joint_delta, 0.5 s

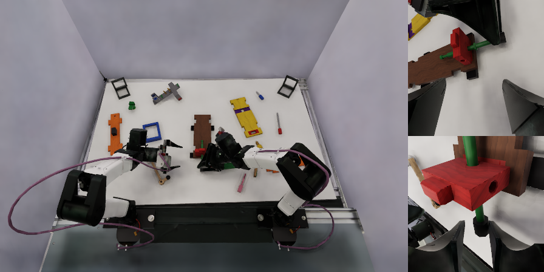R joints 44 94 41 4 -18 57, 212 8 39, 25 66 -71, -2 -73 -68, 32. L joints -12 75 29 -4 67 77, 232 111 97, 5 -95 -30, -88 10 -46, 78. Camera -184 -1 961, 51 1 -86, 0 -100 -1

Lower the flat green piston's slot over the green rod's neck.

R468474512454477475502 L500500500500500500501
